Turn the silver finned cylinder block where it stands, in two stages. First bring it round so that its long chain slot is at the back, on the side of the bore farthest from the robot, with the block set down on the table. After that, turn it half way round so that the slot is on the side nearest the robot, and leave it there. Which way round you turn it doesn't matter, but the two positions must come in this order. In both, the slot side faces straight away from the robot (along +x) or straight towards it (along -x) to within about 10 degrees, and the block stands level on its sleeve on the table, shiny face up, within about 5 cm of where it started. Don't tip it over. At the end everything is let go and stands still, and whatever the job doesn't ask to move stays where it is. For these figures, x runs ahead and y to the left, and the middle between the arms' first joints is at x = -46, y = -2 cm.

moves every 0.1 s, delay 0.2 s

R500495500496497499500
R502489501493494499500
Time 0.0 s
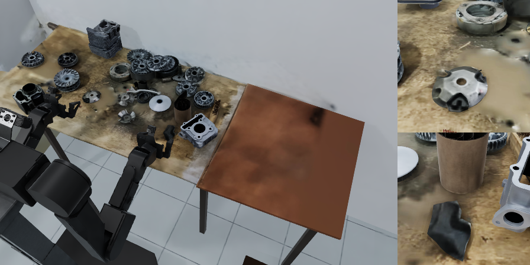C553 R462771448538537585592498460099e427780337 L357766498538533586591503459099e300780396

R507477502491491497488
R511468505490489495488
R515465507490489495486
R515470507489489495493
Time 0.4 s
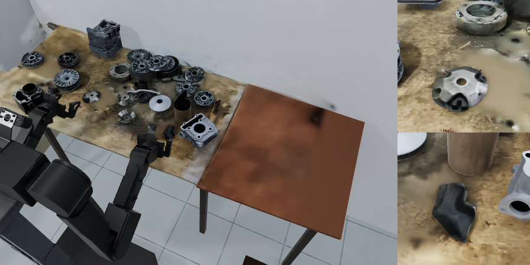C553 R462769447528552581596493472086e436778339 L357766498538533586591503459099e300780396

R518473508488489495488
R520477507487488496492
R524481508487489496488
R527484507487490496492
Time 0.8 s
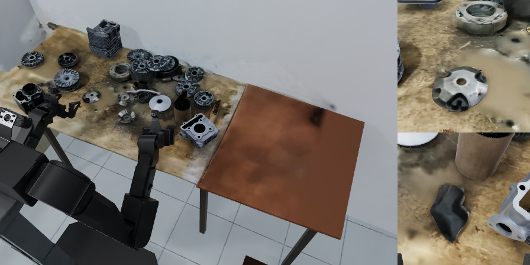C553 R467759449514567573599485495069e456769347 L357766498538533586591503459099e300780396

R526487508486490497500e555455513
R528487507486490496500e556448511
R532490504484490494500
R529492506485491496500
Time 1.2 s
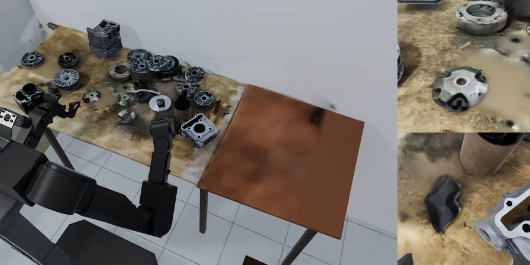C553 R475754450506580559597482515063e473755354 L357766498538533586591503459099e300780396

R525494509485490498500e533452517
R525494508485490498500e537441514
R535494502484492494500
R531496503484492496500
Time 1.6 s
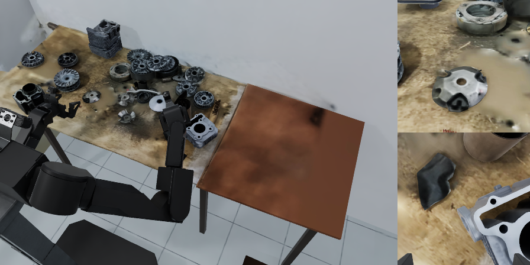C553 R480753453499590544593485534063e485738359 L357766498538533586591503459099e300780396

R524501504484491497500e519443520
R524501503484491496500
R526501499484492496500
R522502501485492497500
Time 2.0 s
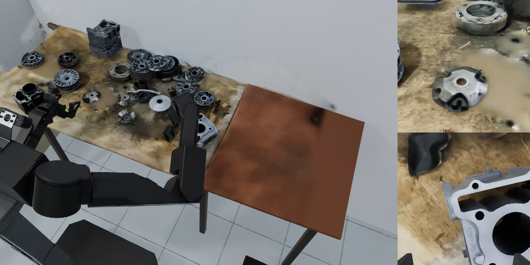C553 R488753454497598522584491554063e494715367 L357766498538533586591503459099e300780396

R518504501485492496500
R514504501485492496500
R507508503491495497500e494471525
R504510504497499498500
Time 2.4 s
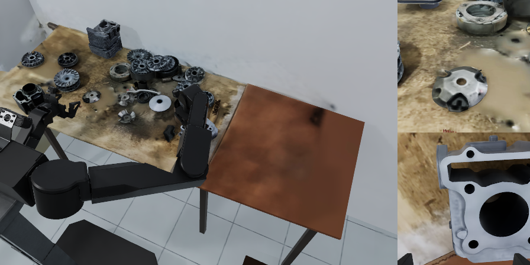C553 R493755453498600503576500565063e495702375 L357766498538533586591503459099e300780396

R505509500
R505507501
R504505501e499486505
R502506501e498483507
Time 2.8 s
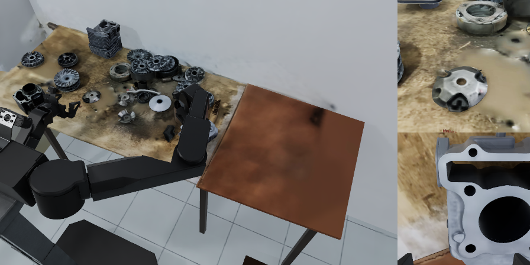C553 R494758454499600501576500565063e494697380 L357766498538533586591503459099e300780396

R505502499499500497500
R504498504
R503502502
R504502501e498488505
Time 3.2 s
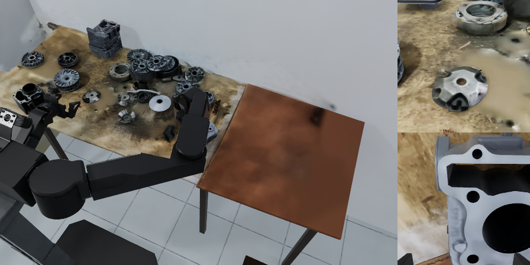C553 R493762454499600500575501566063e494694381 L357766498538533586591503459099e300780396

R504500500e498487505
R506495500
R502491505
R502493504
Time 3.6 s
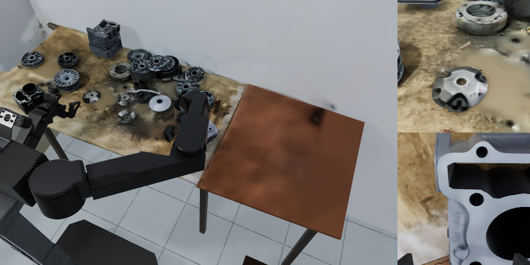C553 R493764453500600499575501566063e493692382 L357766498538533586591503459099e300780396

R502493504
R502494503
R501497502
hold
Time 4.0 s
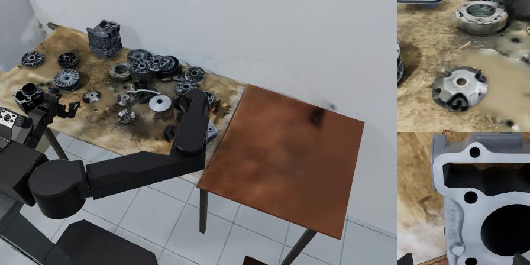C553 R494763453500600500575500566063e493692382 L357766498538533586591503459099e300780396

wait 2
R498504500
R497509500
R497518499
R497525498
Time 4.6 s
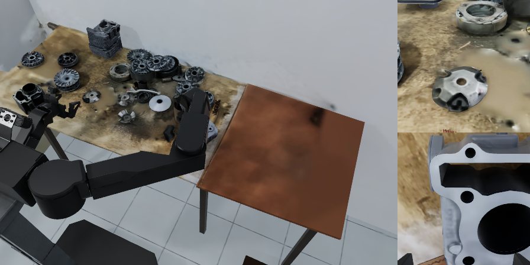C553 R494763454500600502576499565063e493692382 L357766498538533586591503459099e300780396

R496523496e497505507
R497524495497500500500e497505507
R500520495497500499500
R500518498
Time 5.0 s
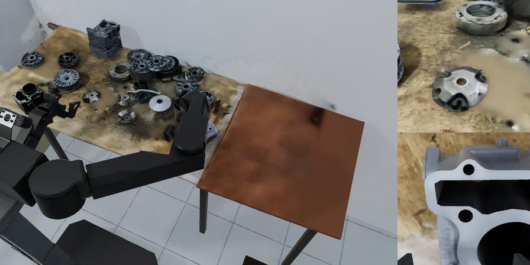C553 R493769454499600501576500565063e493693383 L357766498538533586591503459099e300780396

R500516497
R499519494
R498519494
R498519495
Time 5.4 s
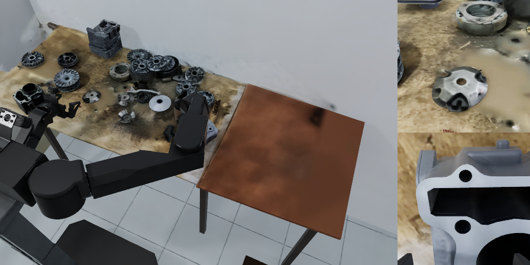C553 R493771455499600502576499565063e492694385 L357766498538533586591503459099e300780396

R498519495
R498519494
R499516494497499500500
R499513494
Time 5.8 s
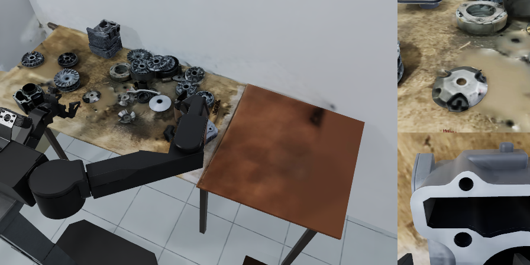C553 R493774455499600503576499565063e492695385 L357766498538533586591503459099e300780396

R499511495
R498511494
R498511494
R498511494
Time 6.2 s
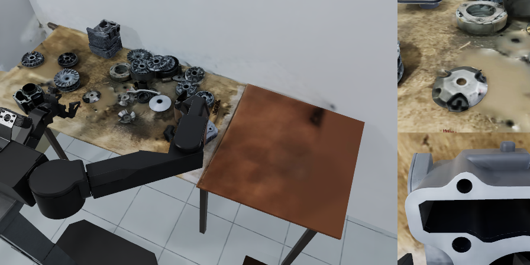C553 R494774455499600502576499564063e492696386 L357766498538533586591503459099e300780396

R498509495
R498505498
hold
hold
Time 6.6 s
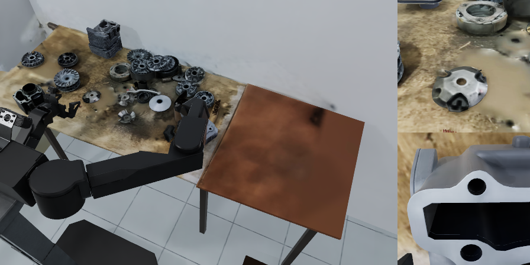C553 R493777454499600500576500565063e491697386 L357766498538533586591503459099e300780396

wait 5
R500500500500500500460
R500500500500500500460
R500500500500500500460
R501500500500500499472
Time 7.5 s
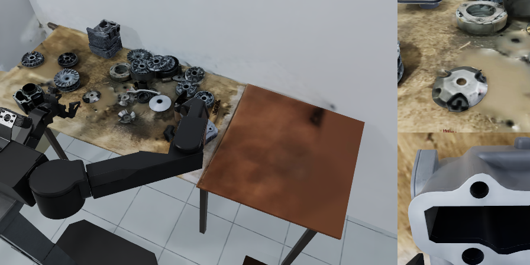C553 R493777454499600500576501565028e491697386 L357766498538533586591503459099e300780396

R501500500500500500473
R501500500500500500473
hold
R500490500
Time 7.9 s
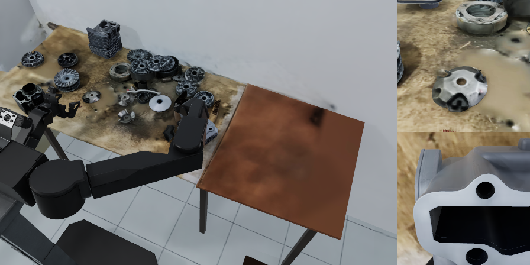C553 R493777453500600499576501565028e491697386 L357766498538533586591503459099e300780396

R500480500
R501480501
R500484505
R502484506503500500490
R502484506503500500490
R502484506503500501490
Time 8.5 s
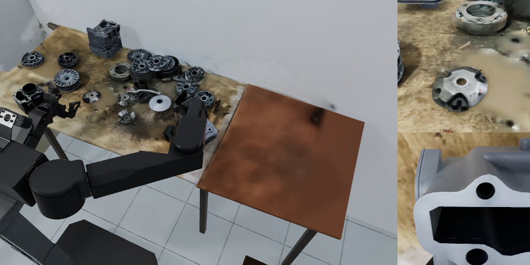C553 R492777453500600497575502566028e491697386 L357766498538533586591503459099e300780396

R502484506504500501490
R503485506504501500490
R504486506503501499490
R503488507
R500493505
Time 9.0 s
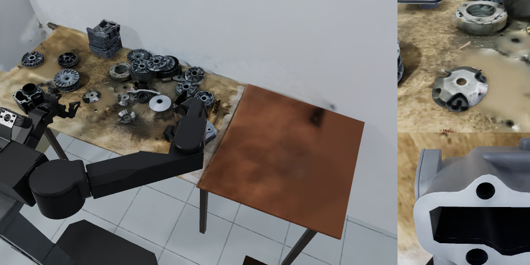C553 R492775453500600498575501566028e492696385 L357766498538533586591503459099e300780396

R499497503
R499499502
hold
hold
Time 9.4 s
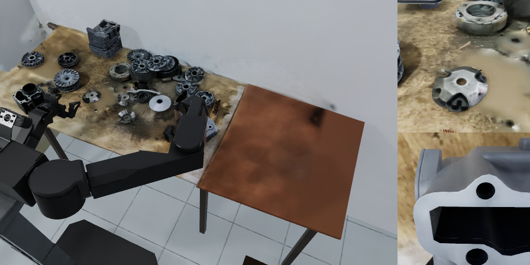C553 R493773454500600499575500566028e492695385 L357766498538533586591503459099e300780396

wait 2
R499500501500505500490
R498500503500510500490
R496501503500513501490
R495503503499516501490
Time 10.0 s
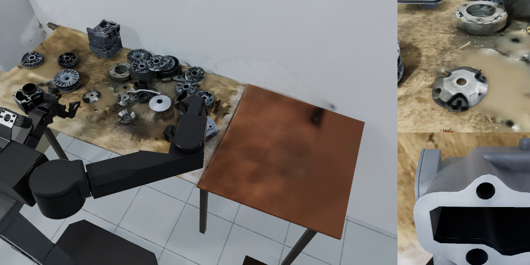C553 R493772455500600500580500559028e492695385 L357766498538533586591503459099e300780396

R496505502499517500490
R495508501499517500490
R492509501498517501490
R493509501498517502490
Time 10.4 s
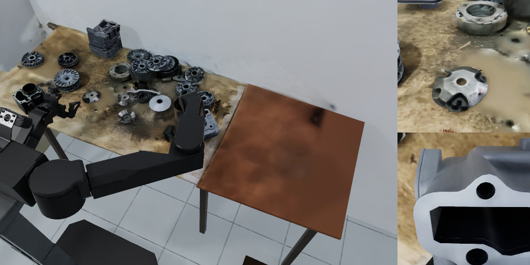C553 R493771458501600501595499532028e492695385 L357766498538533586591503459099e300780396

R494509503499517501490e497500507
R494508504499517501490e496499508
R495509504497515499490
R495505509499516499490
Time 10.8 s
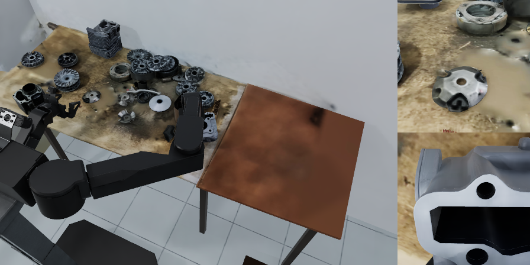C553 R493773459499600500600500507028e492696386 L357766498538533586591503459099e300780396

R496507509500516500490
R496509508500516500490
R497513506499517500490
R497516503498516501490
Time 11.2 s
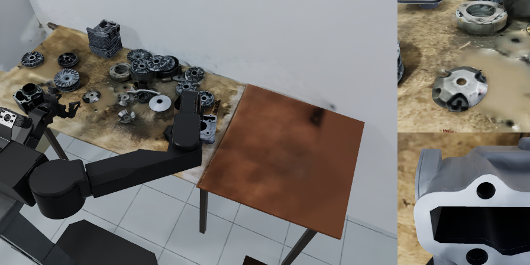C553 R493772463501600501598499481028e490697389 L357766498538533586591503459099e300780396

R498515501498510501490e494503511
R500513500498508500490e494501510
R504511500497508498490
R504507502499505498490
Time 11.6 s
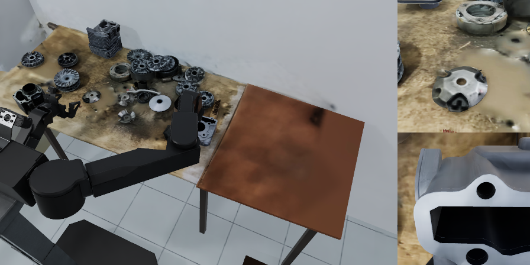C553 R492776464499600500593501462028e488698392 L357766498538533586591503459099e300780396

R501508502
R499508500
R499508499
R500508498
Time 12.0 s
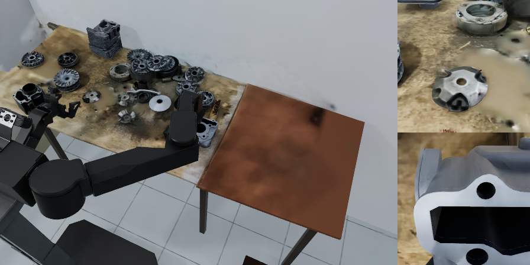C553 R493777465500600500591500459028e488698393 L357766498538533586591503459099e300780396

R500507498
R499507497
R499507497
R499505497
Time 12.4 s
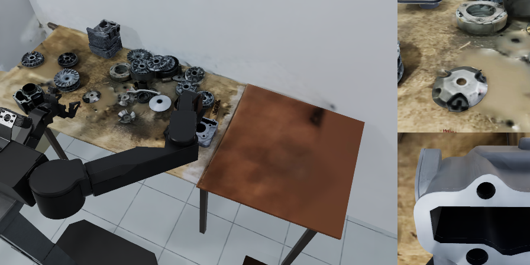C553 R493777465500600500591500459028e487698393 L357766498538533586591503459099e300780396

R500506497
R499505497
R499505497
R499504498
R499503499
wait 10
R500501499500500500525
R500501499500500500525
R500501498499500501523
hold
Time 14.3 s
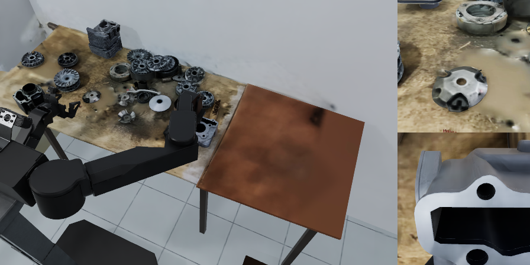C553 R493777465501600501591499459048e487698394 L357766498538533586591503459099e300780396

hold
hold
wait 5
R500500500500501500460
R500500500500501500460
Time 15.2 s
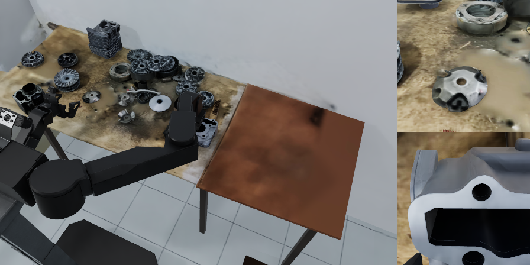C553 R493778465501600500591499459045e487699394 L357766498538533586591503459099e300780396

R499500500500500500462
R500500500500500500473
R500500500500500500473
R500500499500500500473
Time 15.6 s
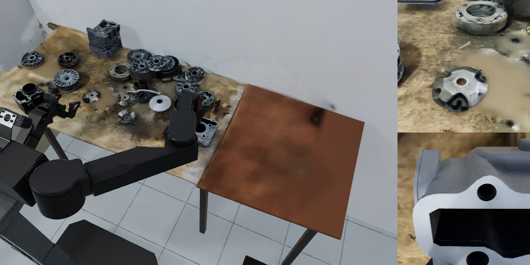C553 R493778465501600500591499459028e487699394 L357766498538533586591503459099e300780396

R500490500
R500480499
R500481501
R501483504
R504483506503500499490
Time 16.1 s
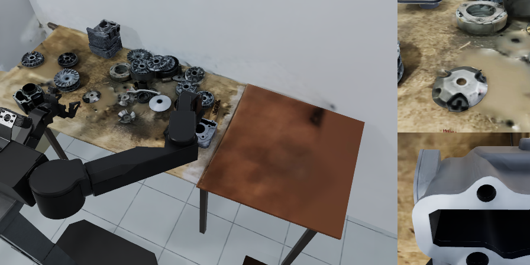C553 R491778463499600497591499460028e487699394 L357766498538533586591503459099e300780396

R504484506503500499490
R504483506503500499490
R505483506503500499490
R505484507503500499490
R505486507503500499490
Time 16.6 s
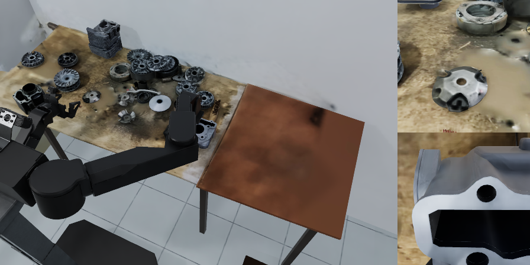C553 R491777463500600497592499460028e488698393 L357766498538533586591503459099e300780396

R503491505
R501496502
hold
hold
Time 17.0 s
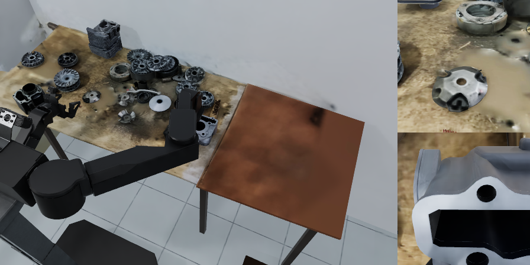C553 R492774465501600499592499460028e488696393 L357766498538533586591503459099e300780396

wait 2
R499499499500495500490
R499499497500490500490
R499499494500485500490
R500500492500481498490
R501501490499481498490
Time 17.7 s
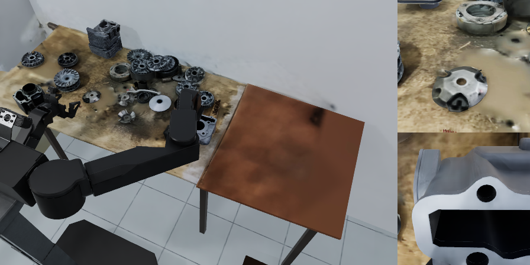C553 R491773464498600500597502476028e489696391 L357766498538533586591503459099e300780396

R500502490499480498490
R501502491499480498490
R501501491499480499490
R503501492500481498490e501491498
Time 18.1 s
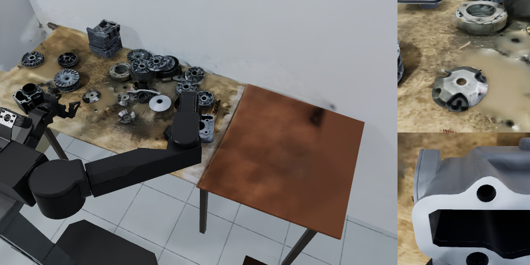C553 R490773460498600499600502506028e490694389 L357766498538533586591503459099e300780396

R505501491500481498490e501491498
R507500490499480498490
R507501491499481499490
R509502492499482498490
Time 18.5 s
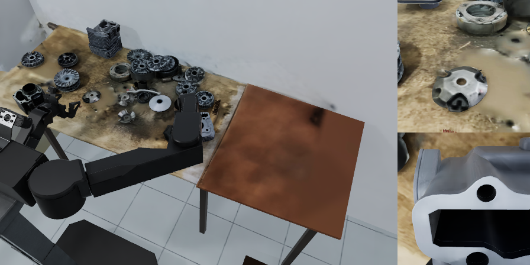C553 R489773458498600500594502533028e491692388 L357766498538533586591503459099e300780396

R510501492500483498490
R510500493500483498490
R511500492500482498490
R511501493499482498490
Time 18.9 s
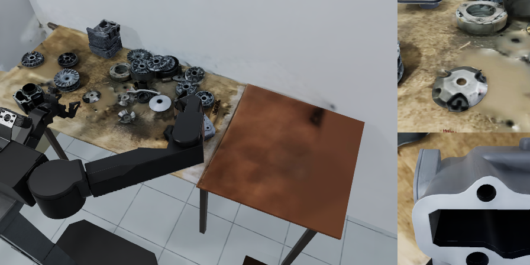C553 R490773455498600500581502558028e491691387 L357766498538533586591503459099e300780396

R511501494499482498490
R511501496500482498490
R510500497500482499490
R507499499500482499490
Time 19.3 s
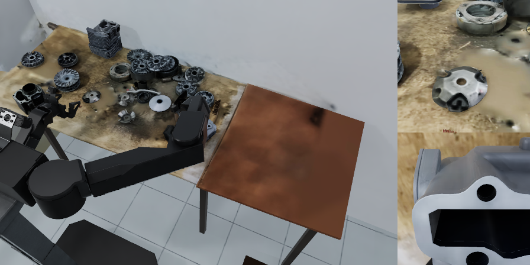C553 R494774450499600499558502582028e491690387 L357766498538533586591503459099e300780396

R505497503501482499490
R502497505501481500490
R501498505501480501490
R501500505501480501490
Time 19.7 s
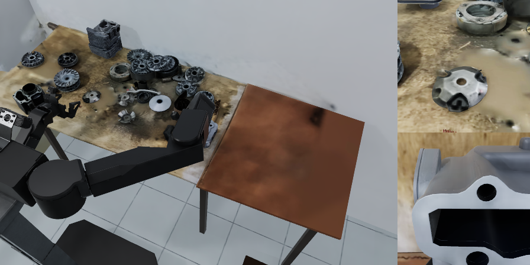C553 R498773448500600498536501593028e491689388 L357766498538533586591503459099e300780396

R499502503500480501490
R496503502499479501490
R497501503499477500490
R500499503500477499490
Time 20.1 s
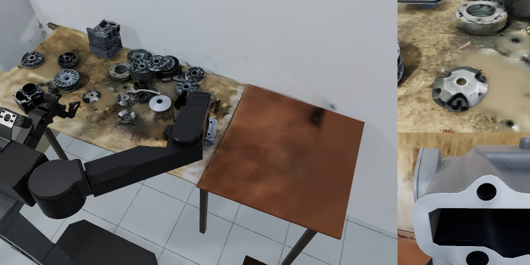C553 R501773448498600500506500600028e490687389 L357766498538533586591503459099e300780396

R503500501499478498490
R504503499498478498490
R506504498498479498490
R505502500498479498490
